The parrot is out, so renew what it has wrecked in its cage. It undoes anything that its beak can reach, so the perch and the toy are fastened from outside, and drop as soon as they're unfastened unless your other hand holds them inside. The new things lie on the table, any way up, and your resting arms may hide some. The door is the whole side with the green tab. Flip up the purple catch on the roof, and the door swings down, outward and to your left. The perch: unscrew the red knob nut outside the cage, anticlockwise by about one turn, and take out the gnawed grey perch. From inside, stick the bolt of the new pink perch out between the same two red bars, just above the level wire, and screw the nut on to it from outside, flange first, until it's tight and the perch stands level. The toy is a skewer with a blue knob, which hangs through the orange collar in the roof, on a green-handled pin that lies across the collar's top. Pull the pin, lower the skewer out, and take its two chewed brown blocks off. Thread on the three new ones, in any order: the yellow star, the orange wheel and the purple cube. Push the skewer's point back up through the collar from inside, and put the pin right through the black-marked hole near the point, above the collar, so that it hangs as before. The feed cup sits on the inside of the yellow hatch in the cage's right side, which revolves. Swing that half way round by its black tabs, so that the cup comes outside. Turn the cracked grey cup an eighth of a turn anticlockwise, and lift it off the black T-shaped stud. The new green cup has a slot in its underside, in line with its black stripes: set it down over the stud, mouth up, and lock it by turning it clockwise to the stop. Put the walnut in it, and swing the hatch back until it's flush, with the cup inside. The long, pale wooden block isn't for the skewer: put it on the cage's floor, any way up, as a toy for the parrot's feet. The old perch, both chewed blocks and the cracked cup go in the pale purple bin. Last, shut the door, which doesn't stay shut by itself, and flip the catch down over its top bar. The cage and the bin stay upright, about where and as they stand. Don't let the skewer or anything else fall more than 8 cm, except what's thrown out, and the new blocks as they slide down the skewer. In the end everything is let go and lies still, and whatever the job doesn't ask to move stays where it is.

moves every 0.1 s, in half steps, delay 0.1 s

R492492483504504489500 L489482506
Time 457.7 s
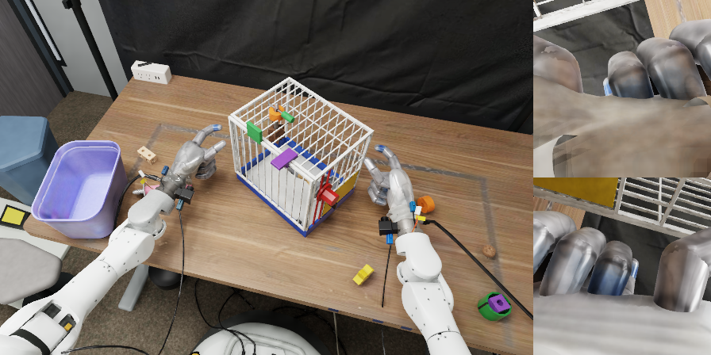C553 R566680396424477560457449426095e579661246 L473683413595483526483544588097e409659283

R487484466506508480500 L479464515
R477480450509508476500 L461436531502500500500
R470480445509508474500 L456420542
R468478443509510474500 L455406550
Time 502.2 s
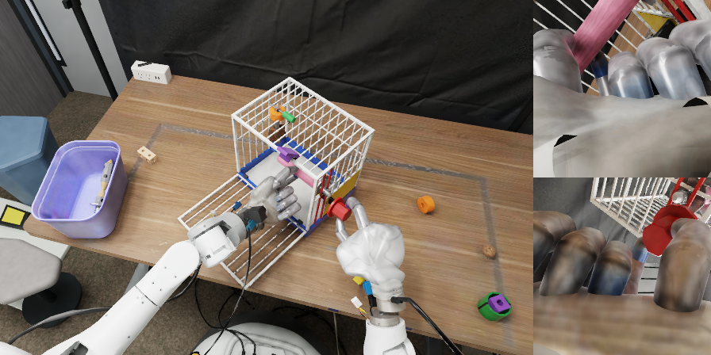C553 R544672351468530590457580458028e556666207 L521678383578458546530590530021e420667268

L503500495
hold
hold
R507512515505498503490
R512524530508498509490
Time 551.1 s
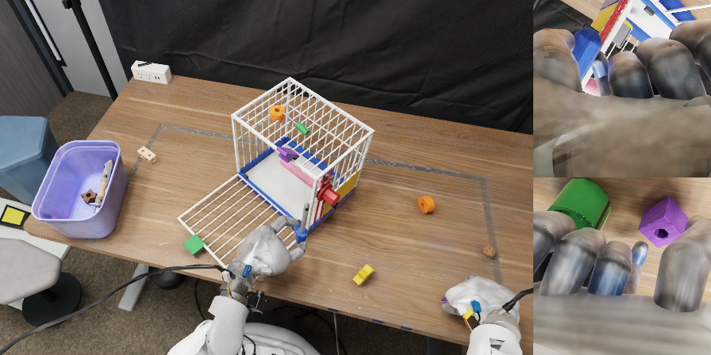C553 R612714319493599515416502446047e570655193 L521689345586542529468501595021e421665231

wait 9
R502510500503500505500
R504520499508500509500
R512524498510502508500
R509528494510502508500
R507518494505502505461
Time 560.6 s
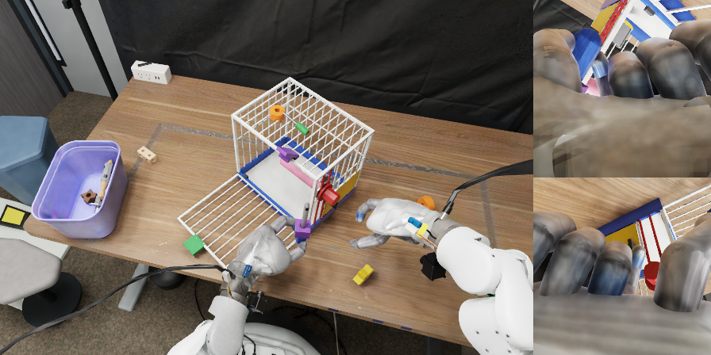C553 R555679339445584498455469416064e597646218 L521689345586542529468501595021e421665231

R562622467480548521505
R545606470483540518500
R533592473484532513500
R517566484491522508500
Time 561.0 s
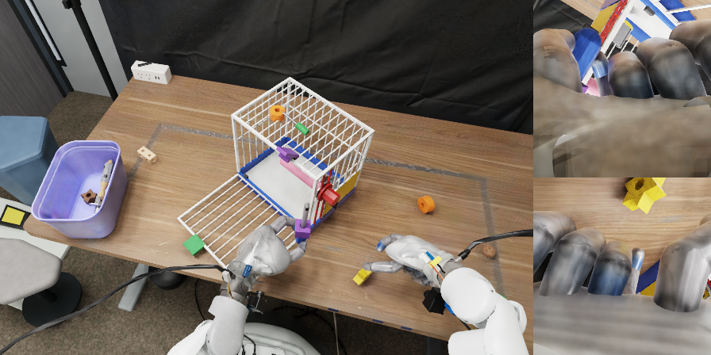C553 R566700334436577507438454437068e589652209 L521689345586542529468501595021e421665231

R508552488493514506500
R500530492497506505500
R501512496
hold
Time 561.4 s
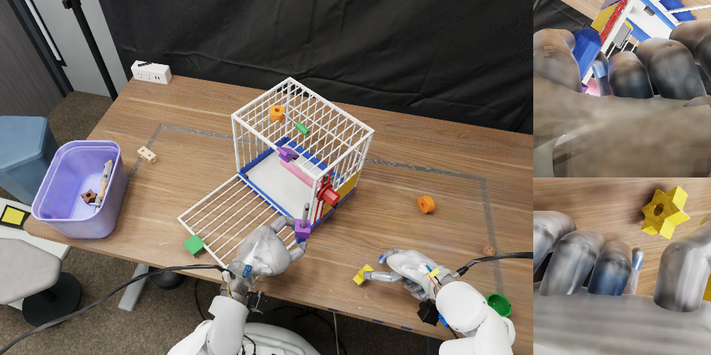C553 R567707332434575508436450442068e585654207 L521689345586542529468501595021e421665231

hold
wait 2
R495516503500502500493
R487530507500502500493
R478536504498502500492
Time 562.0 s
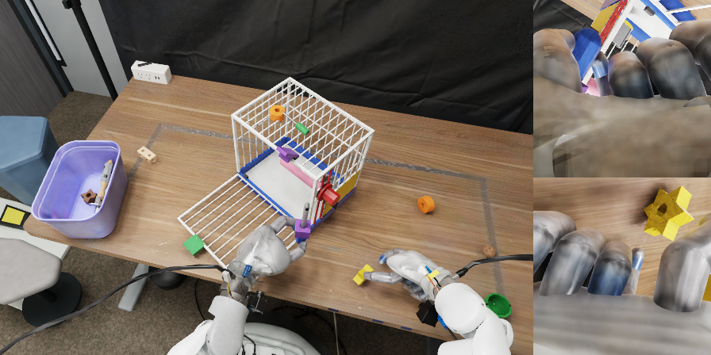C553 R566709333434575510435450443063e584655207 L521689345586542529468501595021e421665231

R478534504498500500495
R478528503
R480524502
R488512500500500500460
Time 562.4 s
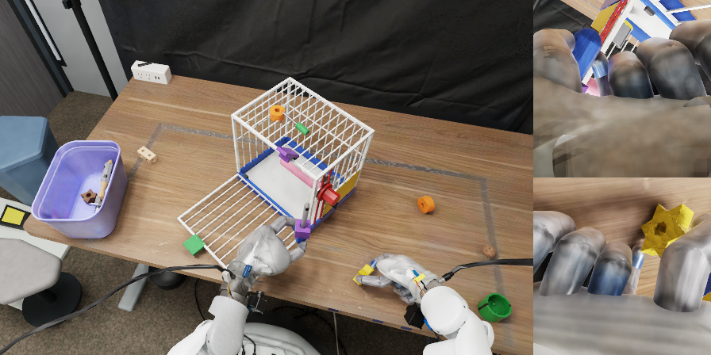C553 R563715333434575509435450443058e582656208 L521689345586542529468501595021e421665231

R494504501500500500460
R498500500500500500480
R500498500502500500480
R500498502502500500480
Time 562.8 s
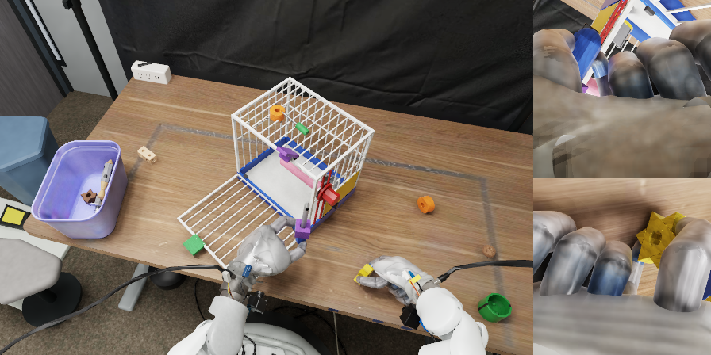C553 R562716333434575509435450443035e582657208 L521689345586542529468501595021e421665231

hold
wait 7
R500478500
R500456500
R493438508510484490490
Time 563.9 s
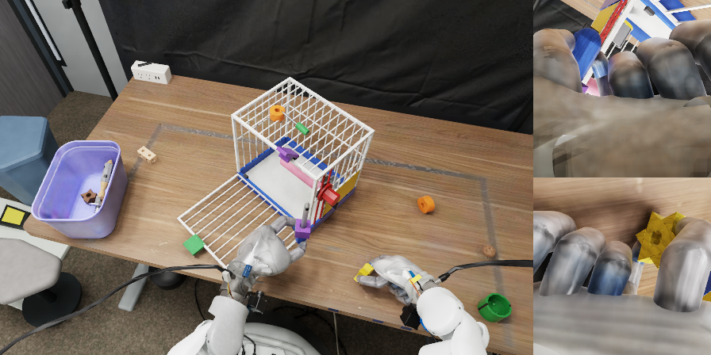C553 R562712333434575509435450443035e583655208 L521689345586542529468501595021e421665231

R486430513521468481490
R477426515529454472490
R475424517533448464490
R469424519535444460490
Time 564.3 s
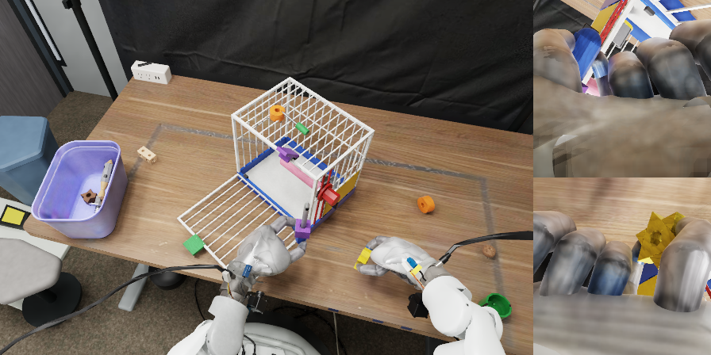C553 R557697337447585507449475418035e591649207 L521689345586542529468501595021e421665231

R469426519537444460490
R467428519537444460490
R467432517534446458490
R469432519536448458490
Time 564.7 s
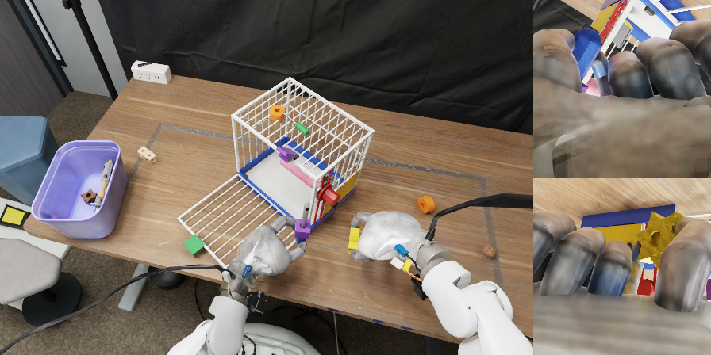C553 R550682341470594514484510402035e601639211 L521689345586542529468501595021e421665231

R467430519537448460490
R469434517535450460490
R471436518534452458490
R474444514531460463490
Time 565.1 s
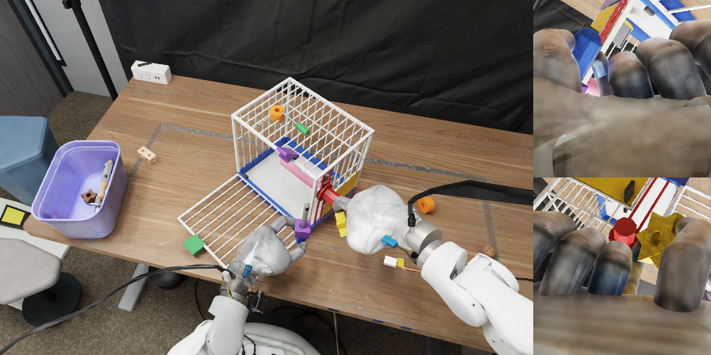C553 R543668344490594532527534410035e608630218 L521689345586542529468501595021e421665231

R476450511528466470490
R475458507523468473490
R479462506521472475490e506496529
R481466506519474476490e501508526
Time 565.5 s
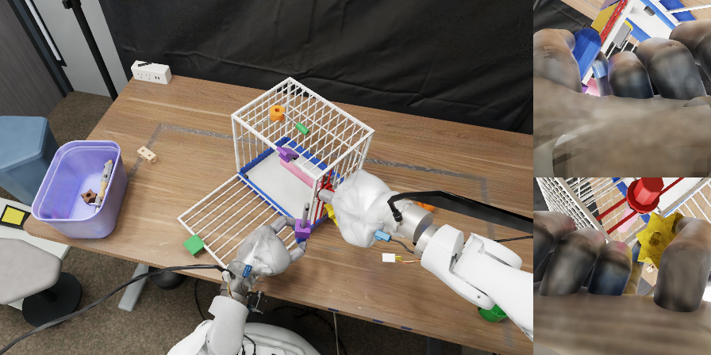C553 R538659346500588548554540426035e612623224 L521689345586542529468501595021e421665231

R478464504520474477490
R479464506520476477490
R480470502518476478490
R480474500518476478490e500508529
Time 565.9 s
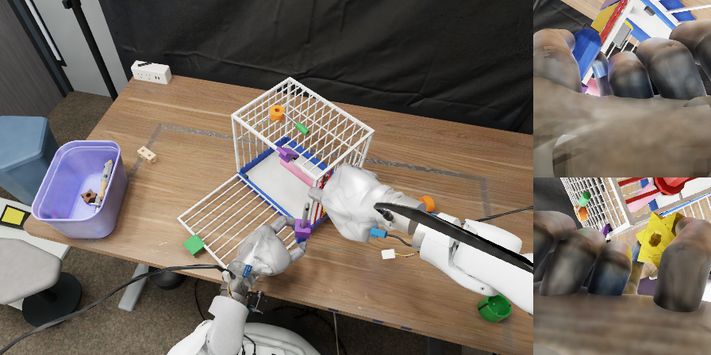C553 R534653347504580560572539443035e613623230 L521689345586542529468501595021e421665231

R480476500518476478490e496516529
R476472501518476480490
R478474501518476478490
R479480498516476476490
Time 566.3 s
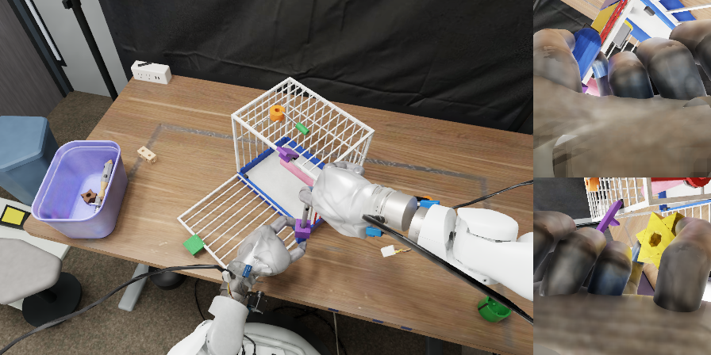C553 R530649347506571570586532461035e613623235 L521689345586542529468501595021e421665231

R479482496516476476490e499504535
R479484496517476474490e495510536
R474482495517476476490
R474486495517474474490
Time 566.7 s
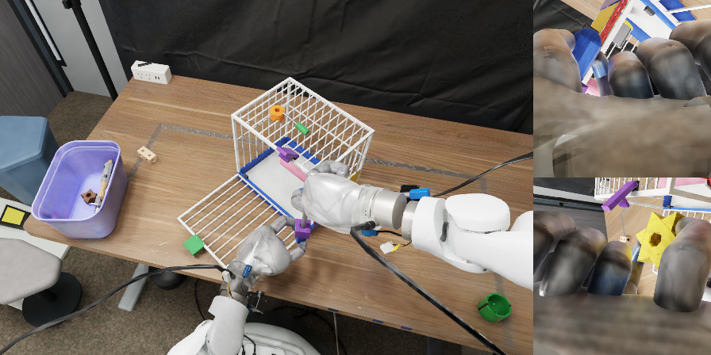C553 R527646347505561579596518479035e613621242 L521689345586542529468501595021e421665231

R474492495517472472490
R476496495513476475490
R478500494510480480490
R485502497506490489490
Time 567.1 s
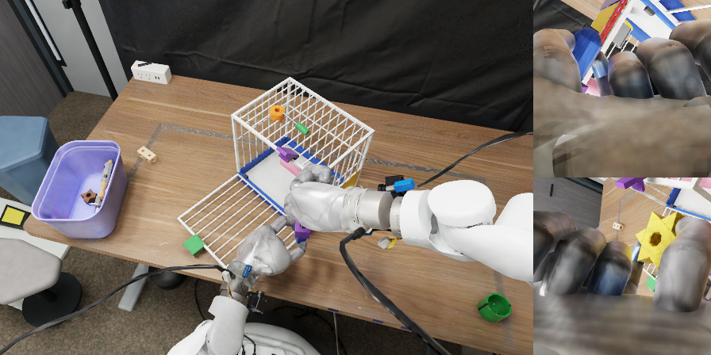C553 R523645346502552586600501497035e613619248 L521689345586542529468501595021e421665231

R491500498
hold
hold
hold
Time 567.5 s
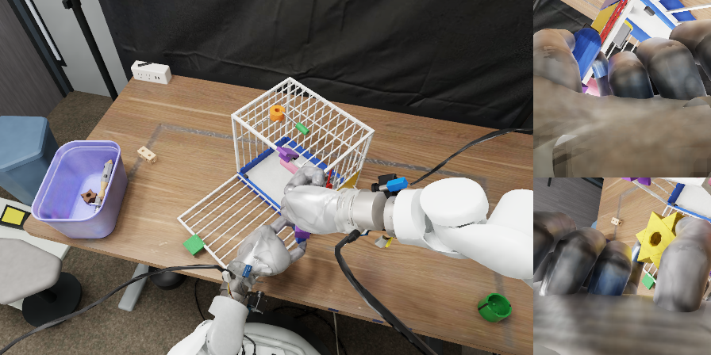C553 R522645346502551586600500498035e613619251 L521689345586542529468501595021e421665231

hold
R502512502494500501490
R505524505488500502490
R505526505492500502490
R503522504
R498522498
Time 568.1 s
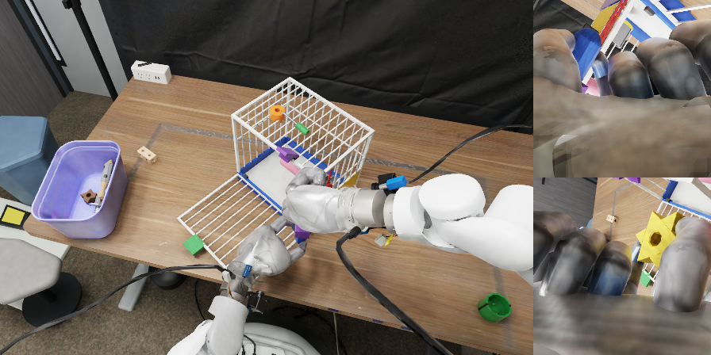C553 R523649347501555584600501498035e613620251 L521689345586542529468501595021e421665231

R499524496
R499528496
R500534498
R499536496
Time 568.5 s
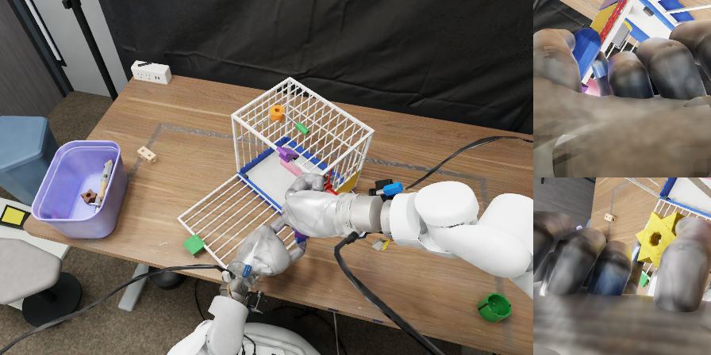C553 R522654347501554584600501498035e612621249 L521690345586542529467501595021e421665231

R499534496
R499522496
R499510496
hold
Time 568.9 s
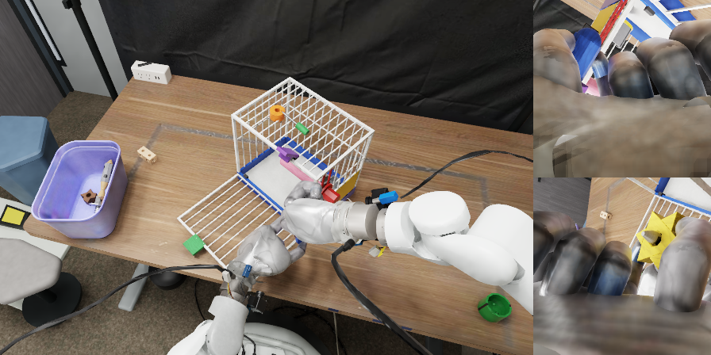C553 R522658347501555584600501498035e612623248 L521689345586542529468501595021e421665231

hold
R502502500498500500518
R502502500498500500518
R502502500500500500513
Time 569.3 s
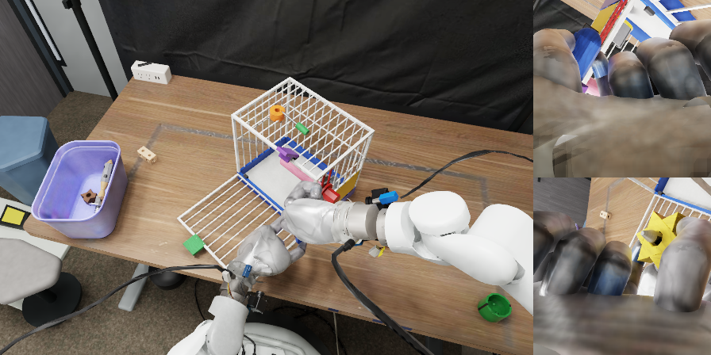C553 R522658346501555583600501498047e612623248 L521689345586542529468501595021e421665231

hold
hold
hold
hold
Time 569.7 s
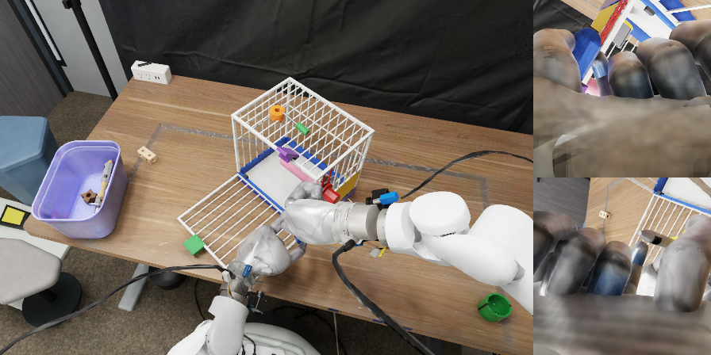C553 R522658346501555583600501498048e613622247 L521689345586542529468501595021e421665231

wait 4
R499488484
R499476465
R509468457497502496500
R519466455494504493500
R555482478489516488500e505486495
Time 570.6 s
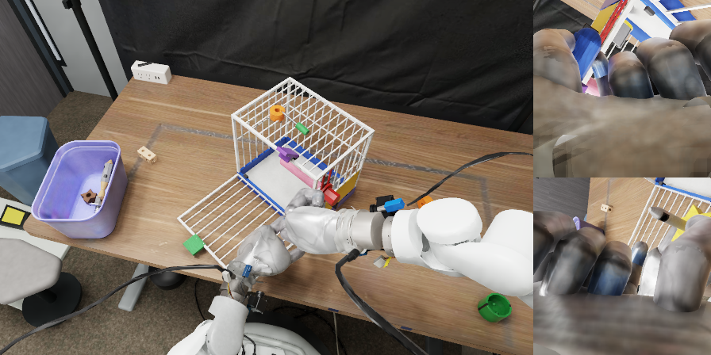C553 R523653337502559581600500498048e614618245 L521689345586542529468501595021e421665231

R586498501484524483500e502488510
R595514525487528484500
R594520540491530488500
R583538538490532492508
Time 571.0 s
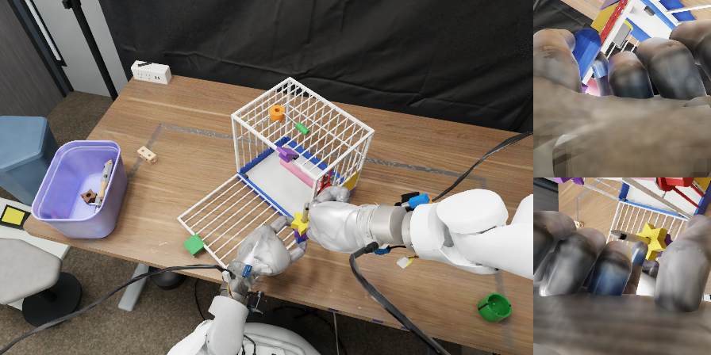C553 R540655339522565572597489480048e615615245 L521689345586542529468501595021e421665231

R578544539492532493508
R579556545497532495509
R580564549499534494507
R581578546499538496509
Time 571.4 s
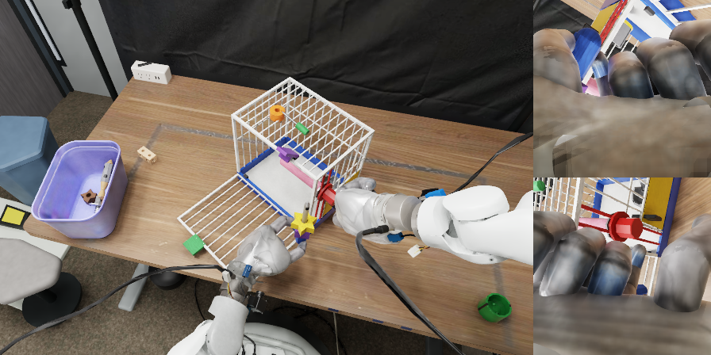C553 R557665349542565564589484458060e614617245 L521689345586542529468501595021e421665231

R580582551502540498507
R582590550506540499509
R582594550508540500506
R583600544508540500508
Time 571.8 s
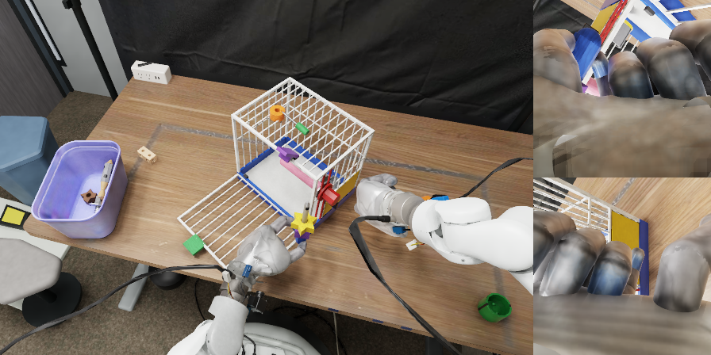C553 R574680361560560553573486433070e611627244 L521689345586542529468501595021e421665231

R583602544510542500507
R583602544514540499500
R581604544514538499500
R578598539512534500500
